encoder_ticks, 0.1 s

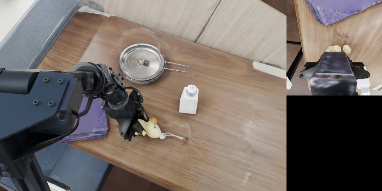R joints 17 11 43 -30 43 -62, 244 -2 30, 6 -39 -92, 98 20 -2, 22. Camera -4 -120 617, 46 21 -86, 41 -91 0
2242,2175,2539,1712,2542,1347,22

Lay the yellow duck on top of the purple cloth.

2321,2131,2520,1761,2611,1371,0
